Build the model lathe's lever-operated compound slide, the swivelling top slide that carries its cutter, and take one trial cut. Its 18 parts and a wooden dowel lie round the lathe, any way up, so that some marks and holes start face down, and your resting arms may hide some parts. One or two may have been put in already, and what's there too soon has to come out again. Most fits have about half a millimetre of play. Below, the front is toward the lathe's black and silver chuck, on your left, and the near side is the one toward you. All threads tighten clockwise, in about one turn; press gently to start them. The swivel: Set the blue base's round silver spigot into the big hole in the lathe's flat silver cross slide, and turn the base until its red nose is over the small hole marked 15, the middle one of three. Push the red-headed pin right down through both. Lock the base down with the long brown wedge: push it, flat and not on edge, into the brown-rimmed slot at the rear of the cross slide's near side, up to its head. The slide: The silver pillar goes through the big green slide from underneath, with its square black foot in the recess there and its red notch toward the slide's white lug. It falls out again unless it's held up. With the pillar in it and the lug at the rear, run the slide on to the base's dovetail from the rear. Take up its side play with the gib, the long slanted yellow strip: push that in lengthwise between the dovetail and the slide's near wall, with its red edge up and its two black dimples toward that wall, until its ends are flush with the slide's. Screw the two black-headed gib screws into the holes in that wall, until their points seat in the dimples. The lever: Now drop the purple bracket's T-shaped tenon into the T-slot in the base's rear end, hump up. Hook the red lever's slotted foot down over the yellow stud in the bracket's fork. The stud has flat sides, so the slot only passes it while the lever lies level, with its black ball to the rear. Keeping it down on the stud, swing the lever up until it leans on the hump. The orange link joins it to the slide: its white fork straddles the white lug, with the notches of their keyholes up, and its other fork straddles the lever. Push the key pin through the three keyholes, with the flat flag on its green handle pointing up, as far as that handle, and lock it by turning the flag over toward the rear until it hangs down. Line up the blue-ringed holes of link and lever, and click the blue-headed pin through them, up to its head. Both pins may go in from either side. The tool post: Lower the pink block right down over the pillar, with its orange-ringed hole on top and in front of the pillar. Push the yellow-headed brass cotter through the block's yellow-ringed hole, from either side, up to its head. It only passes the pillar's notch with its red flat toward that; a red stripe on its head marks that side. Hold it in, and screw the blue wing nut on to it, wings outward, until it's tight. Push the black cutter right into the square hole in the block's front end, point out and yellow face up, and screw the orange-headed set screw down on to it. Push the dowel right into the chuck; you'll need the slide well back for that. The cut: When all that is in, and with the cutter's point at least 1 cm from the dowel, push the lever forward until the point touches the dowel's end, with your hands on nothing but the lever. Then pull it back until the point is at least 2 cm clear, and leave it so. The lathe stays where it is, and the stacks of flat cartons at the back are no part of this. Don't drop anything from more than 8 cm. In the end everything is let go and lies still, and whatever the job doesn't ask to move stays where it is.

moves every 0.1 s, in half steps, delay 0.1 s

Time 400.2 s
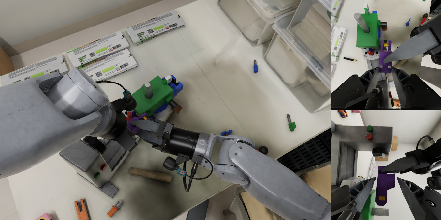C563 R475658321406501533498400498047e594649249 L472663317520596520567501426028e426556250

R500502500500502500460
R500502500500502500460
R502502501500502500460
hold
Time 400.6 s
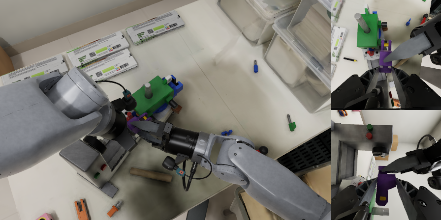C563 R475658321406501534498400498040e594649249 L472663317520596520567501426028e426556250

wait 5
L500500500500500500514
L500500500500500500512
L500500500500500500510
hold
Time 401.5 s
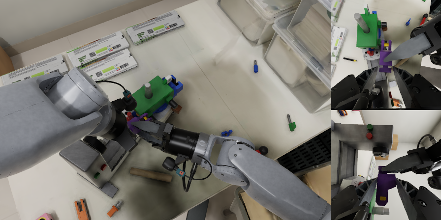C563 R475659321406501534499400498040e594649249 L472663317520596520567501426038e426556250

L495480496
L492462493
L486450493
L483448494
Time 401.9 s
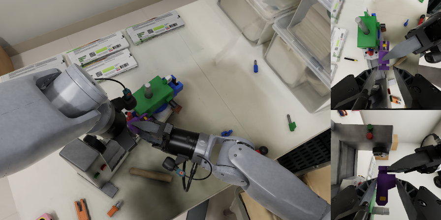C563 R475659321406501534499400498040e594649249 L472659316520596519566501425039e426554248

R521500520 L495450507506490494500
R543500540 L509454522515482488500
R544500543 L509466518512484489500
R544500543501498498490 L512478521512486489500
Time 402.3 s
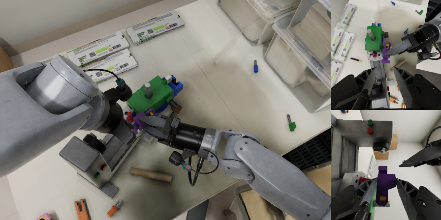C563 R480659326406501534499400498040e596648251 L473650318523594525571501430039e424551243

R549498547 L515482529515482488500
R554498553 L518486527512482489500
R552498550 L514504526510482489500
R554498553 L510520525510480489500
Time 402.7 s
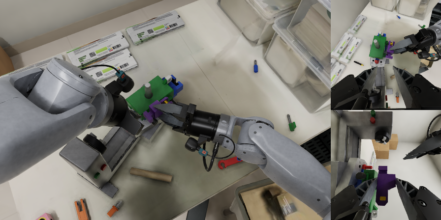C563 R489659334406501533499400499040e601645255 L477647324526589537579502439039e422552242

R552496552500500500490 L509528518510482491500
R551496554 L503514510506490494500
R552498556 L500504500
R551498554 L496498501
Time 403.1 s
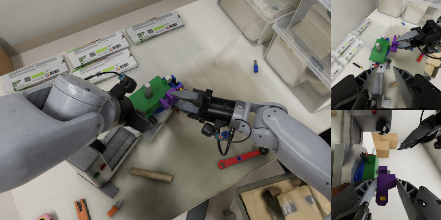C563 R499659344405501532499400499040e603642260 L479651327527586544584501447039e421556244

R548500557502500501490 L495498502
R547500561 L493498502
R544500562 L493498502
R523510563500500500490e491488556 L493498502
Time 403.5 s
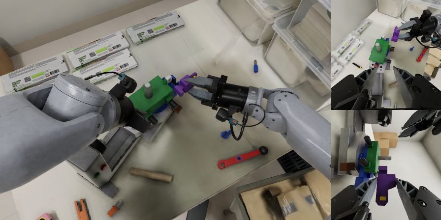C563 R509660355405501532499400499040e604640267 L479651327527586544585501447039e421556244

R503520565e478494564 L493498502
R495520557 L493498502
R496506535 L496498501
R491510520
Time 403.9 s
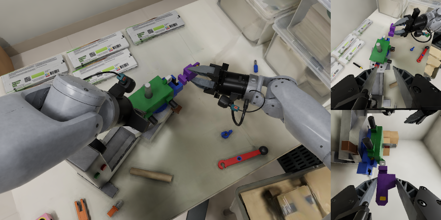C563 R511664366405501532499400499040e600639276 L478650327527585545585501447039e421556244

R485520514e486496527
R485522514e488494530
R490516511500498500490
R494510513
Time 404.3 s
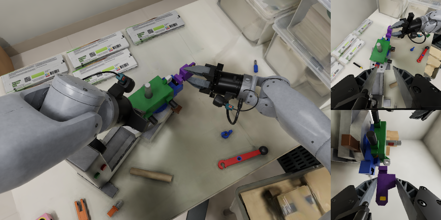C563 R508668368405501532499400499040e598639280 L478650327527585545585501447039e421556244

R492508510
R494506506
R494506506e499492516
R494506504e500490517
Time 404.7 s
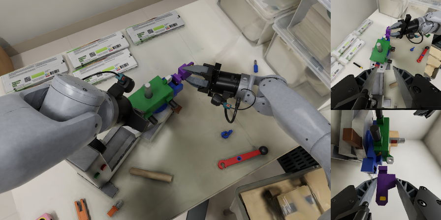C563 R507670369405500531499400499040e595640283 L478650327527585545585501447039e420556244

R497506508
R497504508
R496502505
hold
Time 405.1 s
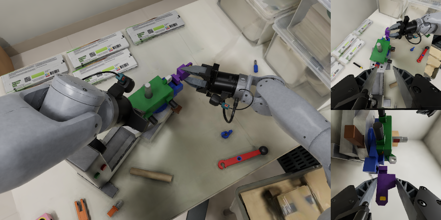C563 R506672370405501531499400499040e595639285 L478650327527585545585501447039e420556244

hold
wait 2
R499502502499498502490
R497506503497496501490
R497504503
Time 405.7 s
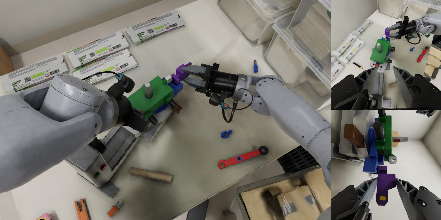C563 R506672371405500530500400500040e594639285 L478650327527585545585501447039e420556244

R497504501
R500508500
R500508500e502490511
R500506500e504488512
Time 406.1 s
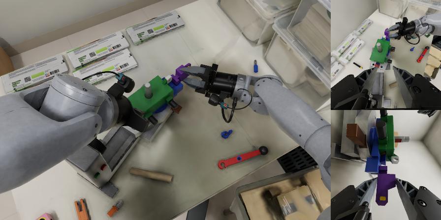C563 R505673371405500530500400501040e593639286 L478650327527585545585501447039e420556244

R503506499
R502506501
R502504501
hold
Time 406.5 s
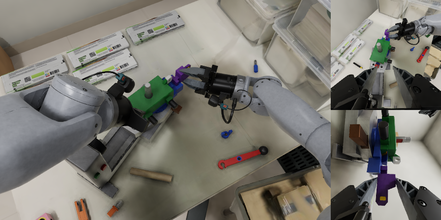C563 R506674371404500529500400500040e593638287 L478650327527585545585501447039e420556244

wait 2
R500508500
R500512500
R502514501
R501512503
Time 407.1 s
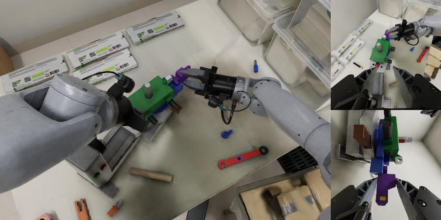C563 R506676370404500529500400500040e592638288 L478650327527585545585501447039e420556244

R499508502
R499508502
R499508502e499494510
R502508501e500492511
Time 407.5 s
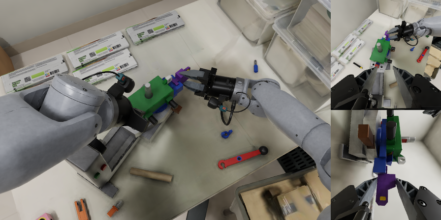C563 R505678371404500530500400501040e591639288 L478650327527585545585501447039e420556244

R502506501
R502504501
hold
hold
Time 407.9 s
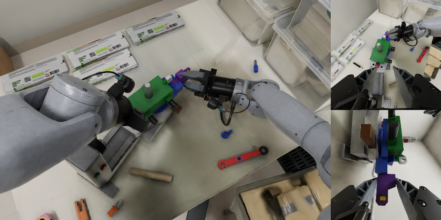C563 R505678371404500529500400500040e591638289 L478650327527585545585501447039e420556243

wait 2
R500502500500500500514 L470500494500498500500
R500500500500500500512 L441500486500494500500
R500500500500500500510 L441500488500492500500
L443500487
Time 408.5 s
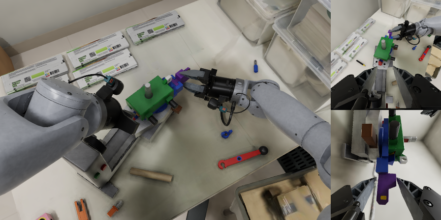C563 R506679371404500530500400500050e591638289 L471650326526585546586501449039e417556239

L436500484500494500500
L427502485500490500500
R515498495 L429500484500492500500
R529498491 L427500483500492500500
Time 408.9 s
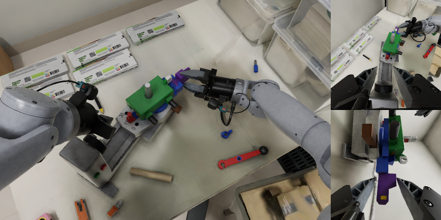C563 R506678371404500530500400500050e592638289 L459650323524585547588501453039e413557232

R536500489e529480497 L429500484502492501500
R540492489495504502479e537478492 L429502484502492501500
R546490489492506506479 L427502483500492500500
R549492487491508507489 L429502486500492500500
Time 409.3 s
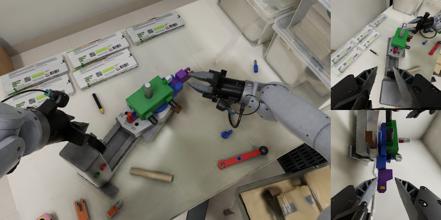C563 R513677369405499532502400502037e597635288 L445650319522585548590501457039e409558223

R547482493488512511500 L429508486502492501500
R544474496485514514500 L429514486503492499500
R541474497485512514500 L431516485501492498500
R539474499483512513500 L437530486500492500500
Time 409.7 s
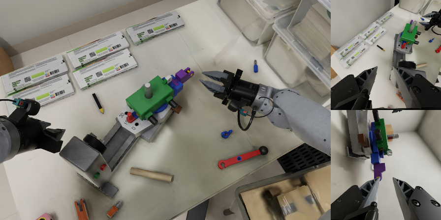C563 R522673369409493540512401511031e604632283 L431653316520584550592501461039e406561217

R538470501483514513500 L443542488500492500500
R536470500485512512500 L450548487500494500500
R535474495485512512500e535462491 L458556487500494500500
R540474495485514514500e535456491 L463564489500492500500
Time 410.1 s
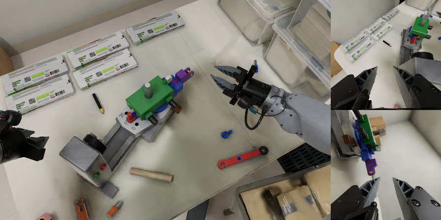C563 R530666370415489551524405521031e611626280 L420660314517584552594502465039e405565214

R537478490485510512500 L466566488498492499500
R546486482483512513500 L495550466500484500500
R554488479480518516500 L524532449502474501500e487530447
R538500477484512509500 L537518456501482496500e489524452
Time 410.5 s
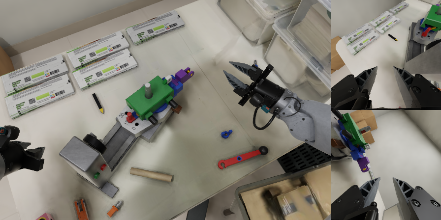C563 R540661369422486562538412528031e617618278 L416671310511583554597504475039e403570213

R533508471486510510500 L535514459504482495500
R546508472482514515500 L534518451505476498500
R537512473483510511500 L536518451501480496500
R534514469485512512500 L536520451501480496500
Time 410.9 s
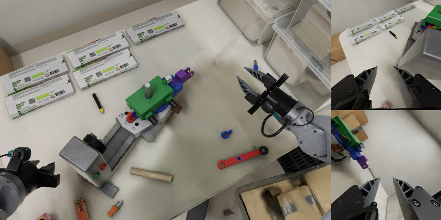C563 R548662364430487570548419533031e621611276 L423674301503582557599503490039e401575203

R541514468481516517500 L537520447503474499500
R532518469483512513500 L537522449501480498500
R532518469485510514500 L538520452501480496500
R539520467481514517500 L536522445503474499500
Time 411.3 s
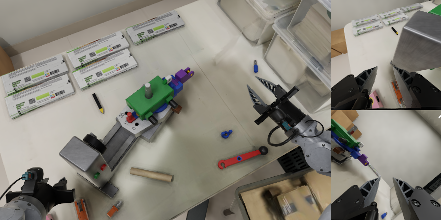C563 R556665359439488578560428536031e623607275 L429677292494580559600503507039e401579198

R531520471483512511500 L537524447501480496500
R528522467485512514500 L539526450501480496500
R533524465481516517500e507498481 L536526445501474498500
R530524468483514513500 L542524451499484497500
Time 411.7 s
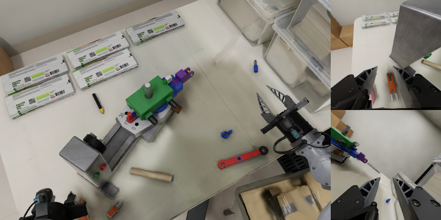C563 R563668353448492585570439537031e624605274 L434681282483578560596501526039e401583199

R533524465482514515500 L538538464501488498500
R541528461480518521500 L532554469502484501500
R526522469485512514500 L528546474498492499500
R528526467483514513500 L521522488
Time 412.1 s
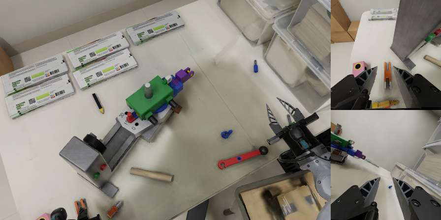C563 R571673347458497591581452535031e625604271 L439688274475578558592500539039e400589207

R541530461478520520500 L506504502
R547538451476520521500 L504500506
R545538450476520521500 L505500504
R547538451476522521500 L505500504
